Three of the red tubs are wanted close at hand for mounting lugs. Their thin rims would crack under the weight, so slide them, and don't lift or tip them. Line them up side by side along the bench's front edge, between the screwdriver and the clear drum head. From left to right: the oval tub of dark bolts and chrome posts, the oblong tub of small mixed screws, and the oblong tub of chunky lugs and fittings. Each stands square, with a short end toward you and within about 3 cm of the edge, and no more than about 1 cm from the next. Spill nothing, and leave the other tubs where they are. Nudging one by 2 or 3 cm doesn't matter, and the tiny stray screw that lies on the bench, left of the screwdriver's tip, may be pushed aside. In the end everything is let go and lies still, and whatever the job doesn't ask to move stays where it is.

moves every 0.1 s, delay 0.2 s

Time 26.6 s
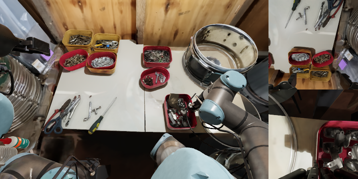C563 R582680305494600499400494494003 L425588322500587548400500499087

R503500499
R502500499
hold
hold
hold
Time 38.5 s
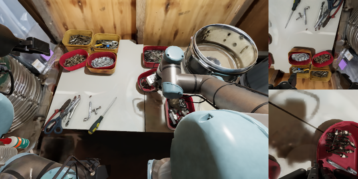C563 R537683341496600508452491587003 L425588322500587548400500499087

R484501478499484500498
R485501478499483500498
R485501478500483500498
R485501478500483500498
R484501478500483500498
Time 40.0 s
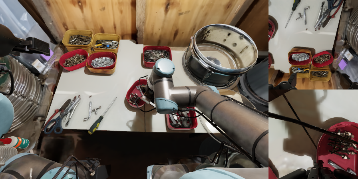C563 R523683324493600505415491552003 L425588322500587548400500499087

R485500478499484500497
R485500479499483500497
R485501479500484500497
R488501484500487500497
R489501484500488500497
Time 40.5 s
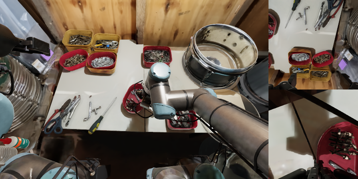C563 R519683318492600504408491539003 L425588322500587548400500499087

R490501485500489500497
R490501486500490500498
R491501486499490500498
R491501487499491501498
R492501487499491501498
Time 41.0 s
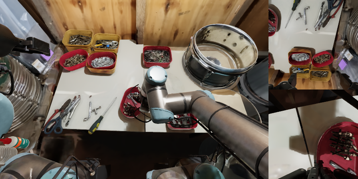C563 R515683314492600503404491527003 L425588322500587548400500499087

R492501488499492501498
R493500489500492500498
R493500490500493500498
R494500490500493500497
R495501491500494500497
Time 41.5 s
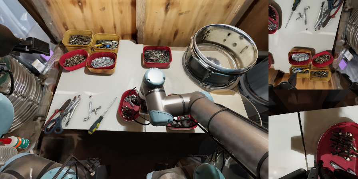C563 R513683311491600502402491518003 L425588322500587548400500499087

R495501492500495500497
R496501493500495500497
R496501494500496500497
R497500494500496500497
R497500494499497500497
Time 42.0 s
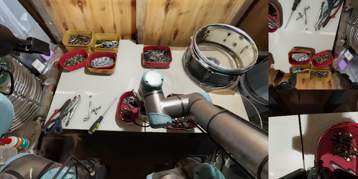C563 R511683309491600501401491511003 L425588322500587548400500499087

R497500494499497500497
R497501494
R497500495500497500497
R497500496500497500498
R497500496500497500498
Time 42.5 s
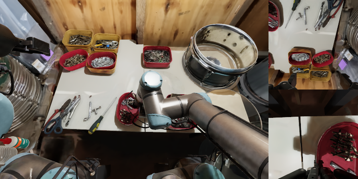C563 R510683308491600501401491509003 L425588322500587548400500499087

R498501495500497500498
R498501495500497500498
R498501495500497500498
R498501495500497500498
R498500496
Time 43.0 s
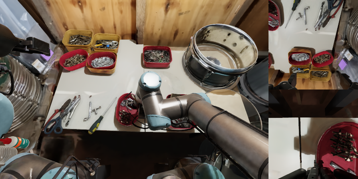C563 R510683307491600501401491506003 L425588322500587548400500499087

R499500496
R499500497
R500501497
R500501498
R500501498
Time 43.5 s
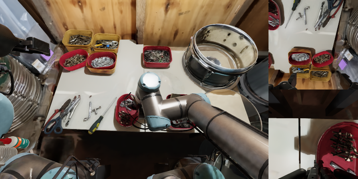C563 R509683306491600501400491504003 L425588322500587548400500499087

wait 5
R500500500500500500527
R500500500500500500527
R500500500500500500527
R500500500500500500527
R500500500500500500513
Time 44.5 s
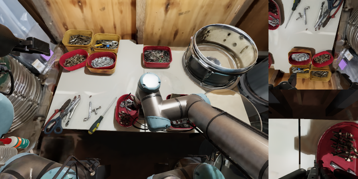C563 R509683306491600501400491503010 L425588322500587548400500499087

hold
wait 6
R500485500
R500470500
R501458507
R501451514
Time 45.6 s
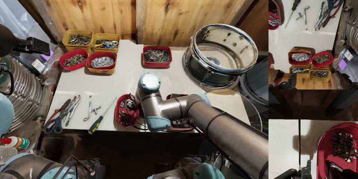C563 R509682305491600500400491503030 L425588322500587548400500499087

R502448519
R503447523
R502459519
R502472514
R501483508
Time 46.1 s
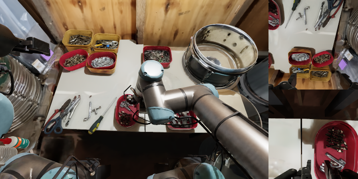C563 R509667310491600500400491503030 L425588322500587548400500499087

R501491505
R501495503
R500497502
R500499502
hold
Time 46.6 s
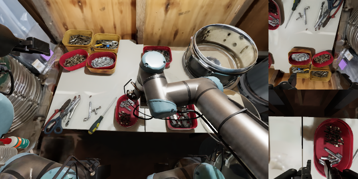C563 R510663312491600500400491503030 L425588322500587548400500499087

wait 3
R500499504
R500496517
R501491537500500498500
R501487561
R503485586500499496500
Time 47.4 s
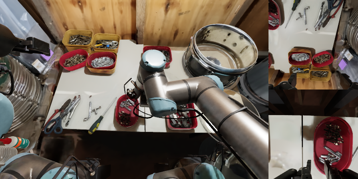C563 R510663314491600501400491503030 L425588322500587548400500499087

R505485607500499495500
R508489624500499493500
R510495636500499493500
R509499606500499494500
R511506608499499494500
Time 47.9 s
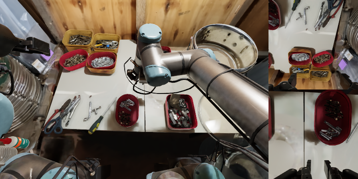C563 R511658340495600501400495503030 L425588322500587548400500499087

R514513608499499494500
R516519613499499494500
R518524611499499494500
R518527601500500495500
R517526584500500495500
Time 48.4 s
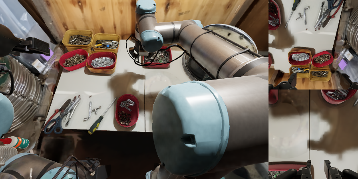C563 R514660375502600500400502502030 L425588322500587548400500499087

R513522561500500496500
R509515539
R506509522
R503505511
R502502505
